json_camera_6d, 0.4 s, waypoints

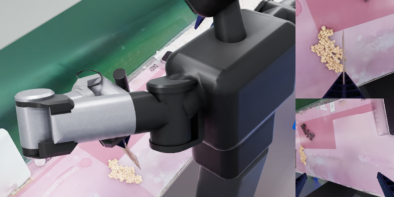R 201 -255 1540, -54 75 38, 57 0 82, 103. L -73 145 1310, 8 52 85, 78 -56 28, 1. Camera 1162, 0 -71 -71
{"right": {"position": [0.201, -0.255, 1.540], "rotation": [-0.621, -0.656, 0.429, 0.570, -0.002, 0.821], "gripper": 0.103}, "left": {"position": [-0.073, 0.145, 1.310], "rotation": [-0.622, -0.640, 0.451, 0.779, -0.562, 0.278], "gripper": 0.001}}

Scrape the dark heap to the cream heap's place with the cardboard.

{"right": {"position": [0.201, -0.255, 1.540], "rotation": [-0.621, -0.655, 0.430, 0.570, -0.001, 0.822], "gripper": 0.103}, "left": {"position": [-0.102, 0.160, 1.277], "rotation": [-0.534, -0.696, 0.479, 0.766, -0.638, -0.074], "gripper": 0.000}}
